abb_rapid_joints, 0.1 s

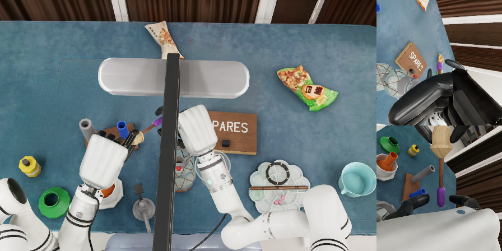R joints 56 -108 18 -82 -73 84 -25, 443 51 271, 34 84 -42, 64 12 76, 36, tips 1 97 122, -13 129 147, -18 70 92, -34 75 80, -51 77 69. L joints -59 -94 16 -104 80 126 57, 381 102 320, 67 -55 -50, 39 -32 87, 25, tips -2 98 118, 17 122 145, 20 69 88, 37 74 78, 53 77 69. Camera 7 -18 1209, 42 0 -91, 0 -100 0
T_ROB_R: MoveAbsJ [56.0,-108.4,17.6,-82.3,-73.1,84.3,-24.8], vmax, fine, tool0;
T_ROB_R: g_MoveTo 36.0;
T_ROB_R: Set_thumb [0.7,97.5,122.3];
T_ROB_R: Set_index [-12.6,129.1,147.3];
T_ROB_R: Set_middle [-17.9,69.5,92.4];
T_ROB_R: Set_ring [-34.4,74.7,80.3];
T_ROB_R: Set_little [-50.5,77.0,69.2];
T_ROB_L: MoveAbsJ [-58.7,-94.4,16.5,-103.8,79.9,125.9,56.7], vmax, fine, tool0;
T_ROB_L: g_MoveTo 25.4;
T_ROB_L: Set_thumb [-1.8,97.9,117.5];
T_ROB_L: Set_index [16.5,122.4,145.5];
T_ROB_L: Set_middle [20.5,68.8,87.5];
T_ROB_L: Set_ring [37.1,73.7,77.7];
T_ROB_L: Set_little [53.1,77.5,69.0];

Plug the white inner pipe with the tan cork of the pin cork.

T_ROB_R: MoveAbsJ [56.5,-109.0,18.0,-81.2,-72.8,84.0,-24.5], vmax, fine, tool0;
T_ROB_R: g_MoveTo 0.0;
T_ROB_R: Set_thumb [2.4,103.1,113.2];
T_ROB_R: Set_index [-12.6,117.1,144.6];
T_ROB_L: g_MoveTo 10.4;
T_ROB_L: Set_thumb [-1.7,97.8,117.8];
T_ROB_L: Set_index [16.5,122.2,145.4];
